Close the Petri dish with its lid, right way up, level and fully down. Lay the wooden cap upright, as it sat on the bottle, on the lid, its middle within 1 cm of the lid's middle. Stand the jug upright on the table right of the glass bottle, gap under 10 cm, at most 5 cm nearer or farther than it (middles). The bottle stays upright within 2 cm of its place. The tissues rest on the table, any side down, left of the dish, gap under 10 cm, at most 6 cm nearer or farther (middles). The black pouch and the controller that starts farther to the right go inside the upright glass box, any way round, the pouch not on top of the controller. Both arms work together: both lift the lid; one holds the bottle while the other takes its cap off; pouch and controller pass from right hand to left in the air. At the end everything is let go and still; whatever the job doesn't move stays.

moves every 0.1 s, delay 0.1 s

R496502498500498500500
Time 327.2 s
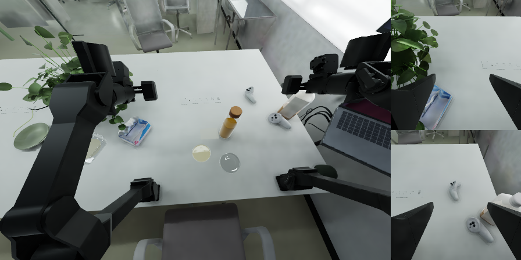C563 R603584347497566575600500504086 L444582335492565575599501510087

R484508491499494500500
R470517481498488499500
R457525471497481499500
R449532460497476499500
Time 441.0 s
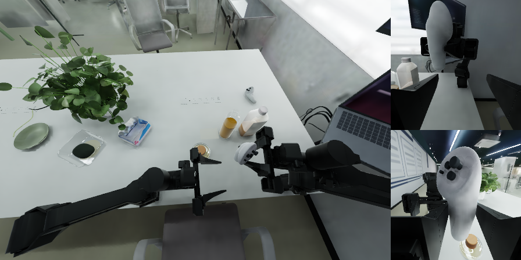C563 R534585271400497508508496600036 L523596257599491507507500400078

R500506469497488505490
R501503482498493503490
R501502493499497501490
hold
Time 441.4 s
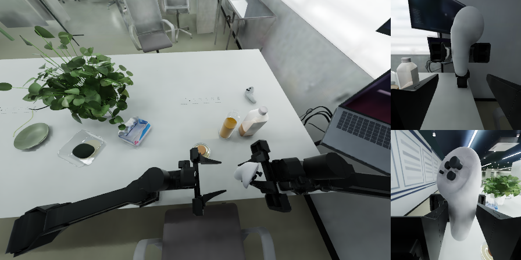C563 R533587260401491494494499600036 L523596257599491507507500400078

hold
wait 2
L506499500500500500483
L512498500500500500483
L513495501500499500494
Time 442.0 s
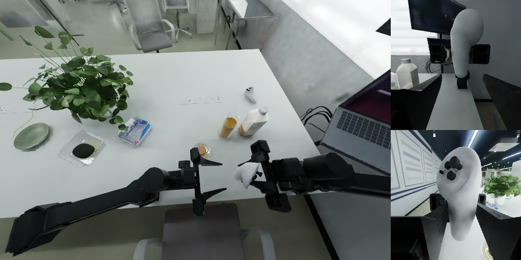C563 R533587260401490493493499600036 L524596257599490507507500400060

L512496500500500500508
L511497500
L510496501
L508497501
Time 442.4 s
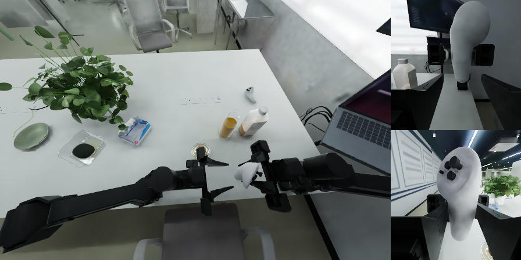C563 R533587260401490493493499600036 L529595258599491507507500400061

L507497500
L507499500
L507499500
L506499500
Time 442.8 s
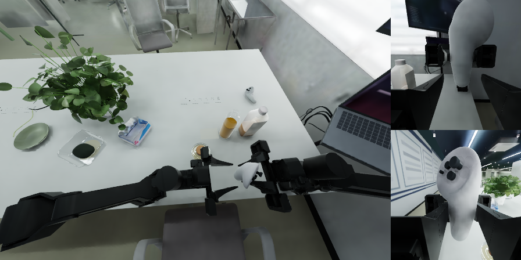C563 R533587260401490493493499600036 L532595258599492507507500400061

L506498501
L505498501
L505499501
L505499500
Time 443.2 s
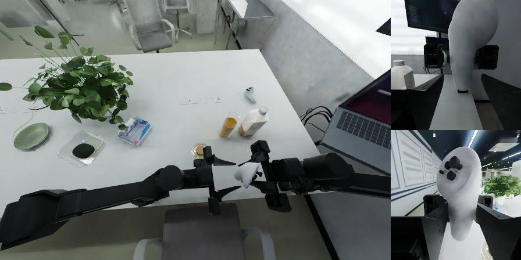C563 R533587260401490493493499600036 L534595258599492507507500400061

L505499500
L503499500
L503499500
L504499500
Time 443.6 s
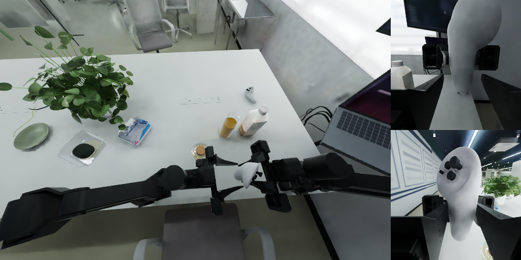C563 R533587260401490493493499600036 L536594258599492507507500400061

L505499500
L505499501
L505498500
L504498500
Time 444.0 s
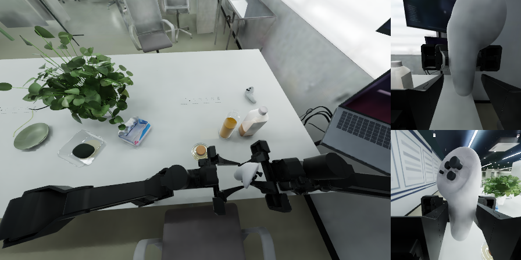C563 R533587260401490493493499600036 L537594258599492507507500400061

L503500500500500500460
L501500501500500500460
L500499500500500500460
L500500500500500500470
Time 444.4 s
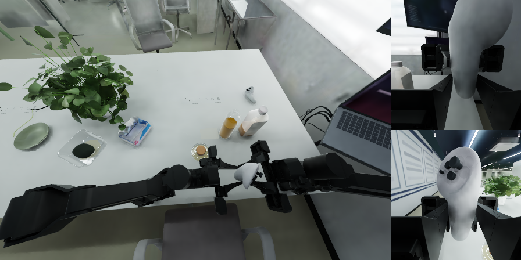C563 R533587260401490493493499600036 L538594259599492507507500400031

L500499499500500499471
L500499500500500500471
hold
hold
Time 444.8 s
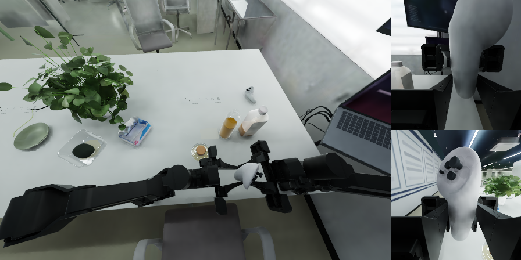C563 R533587260401490493493499600036 L538594259599492508507500400031

hold
hold
R500500500500500500535
R499501500500500500535
R500500500500500500533
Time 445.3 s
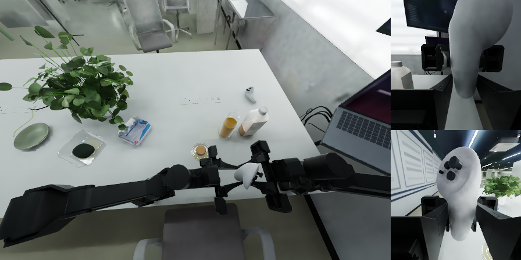C563 R533587260401490493493499600047 L538594259599492507507500400031

R500500500500500500512
hold
hold
hold
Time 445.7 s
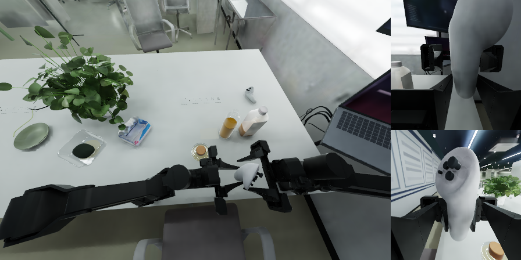C563 R533586260401490493493499600070 L538594258599492507507500400031

hold
R517487501500502499500 L485485499
R535474503499505499500 L470470498
R528479502499504499500 L478478499
R512491501 L492493499
R504497500
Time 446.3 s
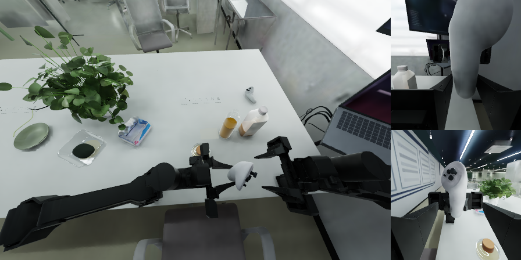C563 R543579261401490498498499600070 L531587258599492507507500400031

R504498501500501500500
R504498500
R504496500
R503497500500501500500
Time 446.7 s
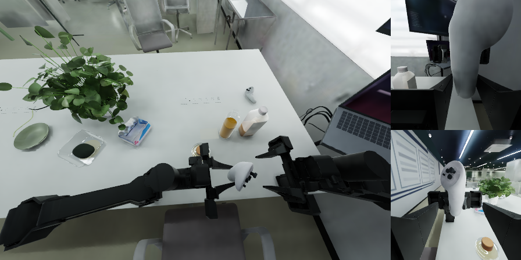C563 R544578261400491498498500600070 L531587258599492507507500400031

R502497500
hold
hold
hold
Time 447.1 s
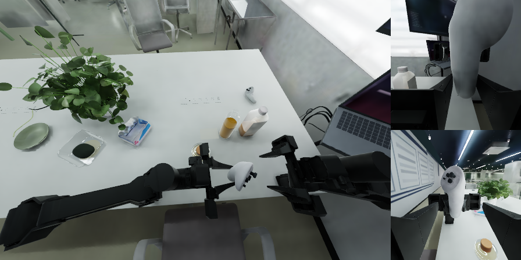C563 R545577261401489500500500600070 L531587258599492507507500400031

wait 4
L500500503
L500500508500497501490
L500500517499493502490
L500499525498490504490
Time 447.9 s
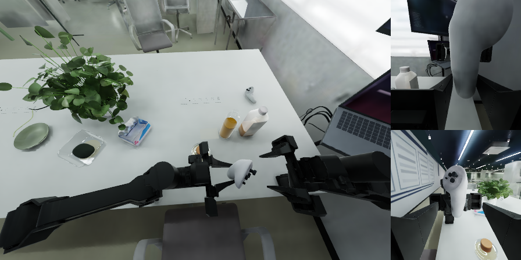C563 R545577261401489500500500600070 L531586260599492509509500400031

L498500535497488505490
L494500542496485507490
L489500549495482507490
L484498552495481508490
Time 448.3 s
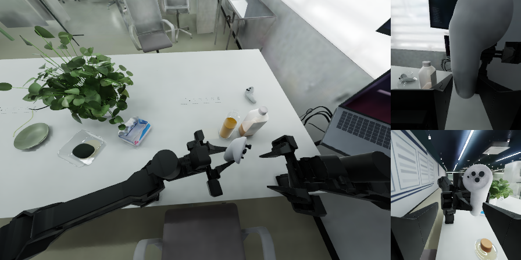C563 R545577261401489500500500600070 L529586274596501528528497404031

L476499558494478508490
L468499560492476508490
L459500561491474508490
L449499558490472508490
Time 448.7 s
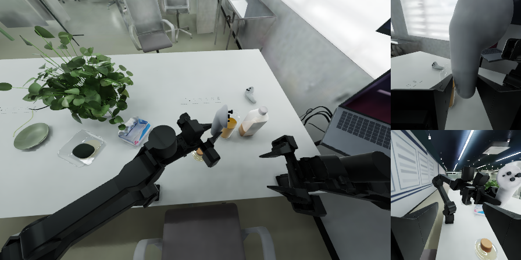C563 R545577261401489499500500600070 L519585298582515556557493418031

L441499554489471508490
L433498548488470507490
L426499539486470506490
L419498530486469505490
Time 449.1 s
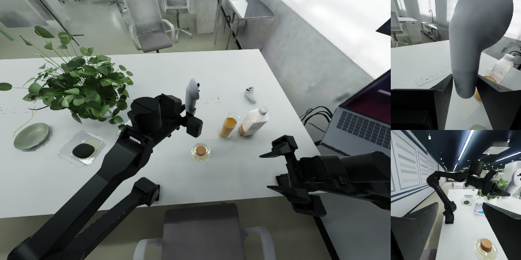C563 R545577261401489499500500600070 L494584318551532580585490449031

L415498519486468504490
L415498507485468502490
L416497496485468501490
L419498485485469500490
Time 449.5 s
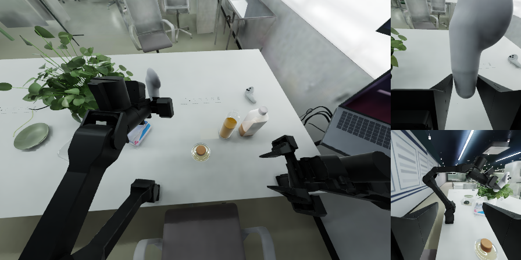C563 R545577261401489499500500600070 L460583325511551585599489493031

L424497475486470498490
L431496466487470497490
L439497460487470496490
L448497455488472495490
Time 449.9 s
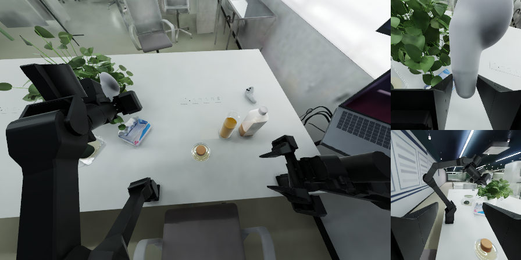C563 R545577261401489499500500600070 L431581314479566572592489537031

L456496452488473495490
L465496451490475495490
L475496453491477494490
L480497455492478494490
